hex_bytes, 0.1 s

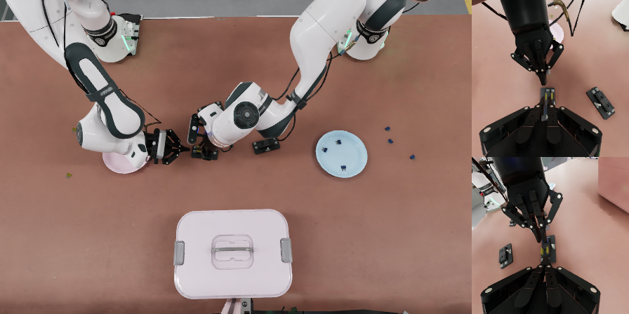R -205 979 392, 71 69 15, -10 31 -95, 1. L -143 960 393, -45 89 13, 11 -8 99, 10. Camera 1034, -2 94 35, 100 2 0

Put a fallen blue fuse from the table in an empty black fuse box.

8008008007FA7FB800FE97FE7FB801800800800E3F
